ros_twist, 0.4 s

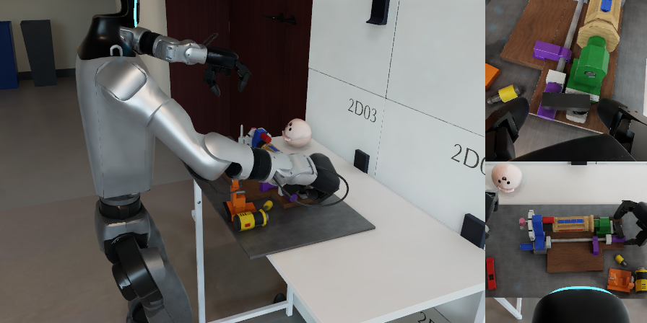R 370 -112 54, -15 69 -70, 95 29 8, 66, tips -19 44 129, -21 121 126, -50 44 59. L 321 213 199, 16 -4 -99, 95 -25 17, 51, tips 13 53 125, 14 112 132, 46 41 54. Camera -90 -920 514, 34 85 -40, 93 -37 1

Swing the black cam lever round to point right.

right_twist: {linear: {x: -0.017, y: -0.022, z: 0.060}, angular: {x: -0.29, y: -0.16, z: -0.30}}
right_gripper: {position: 0.054}
right_thumb: {thumb_x: 0.000, thumb_y: 0.003, thumb_z: 0.000}
right_index: {index_x: 0.000, index_y: 0.000, index_z: 0.000}
right_middle: {middle_x: 0.000, middle_y: 0.000, middle_z: 0.000}
left_twist: {linear: {x: 0.000, y: 0.000, z: 0.000}, angular: {x: 0.00, y: 0.00, z: 0.00}}
left_gripper: {position: 0.056}
left_thumb: {thumb_x: 0.001, thumb_y: -0.002, thumb_z: 0.000}
left_index: {index_x: 0.000, index_y: 0.000, index_z: 0.000}
left_middle: {middle_x: 0.000, middle_y: 0.000, middle_z: 0.000}
